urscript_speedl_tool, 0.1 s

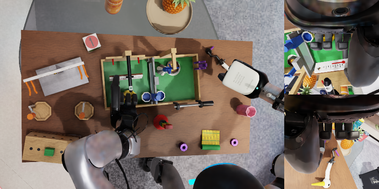R 440 771 18, 14 95 29, 90 0 -44, 13, tips -30 -83 201, -27 -111 211, -11 -72 124, 12 -75 124, 33 -86 130. L 57 773 12, -8 26 96, 0 97 -26, 27, tips 3 80 199, 4 125 207, 10 76 122, 32 81 120, 54 87 122. Camera 1016, 18 98 -5, 98 -18 0

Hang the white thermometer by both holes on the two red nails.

speedl(in_tool([0.000, 0.000, 0.000, 0.00, 0.00, 0.00]), a=5) # right
rq_move(255) # right
set_thumb([0.000, 0.000, 0.000]) # right
set_index([0.000, 0.000, 0.000]) # right
set_middle([0.000, 0.000, 0.000]) # right
set_ring([0.000, 0.000, 0.000]) # right
set_little([0.000, 0.000, 0.000]) # right
speedl(in_tool([0.003, -0.010, 0.031, 0.09, 0.04, -0.01]), a=5) # left
rq_move(255) # left
set_thumb([0.000, 0.000, 0.000]) # left
set_index([0.000, 0.000, 0.000]) # left
set_middle([0.000, 0.000, 0.000]) # left
set_ring([0.000, 0.000, 0.000]) # left
set_little([0.000, 0.000, 0.000]) # left
